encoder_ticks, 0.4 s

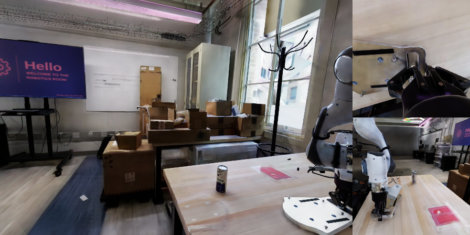R joints -8 37 -30 -126 32 157 129, 387 -379 25, -5 -10 -99, -23 -97 11, 19. Camera 53 513 495, 95 -29 -14, -29 -96 3
1956,2471,1706,611,2411,3834,3516,19

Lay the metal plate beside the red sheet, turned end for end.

1943,2480,1712,644,2419,3822,3514,0
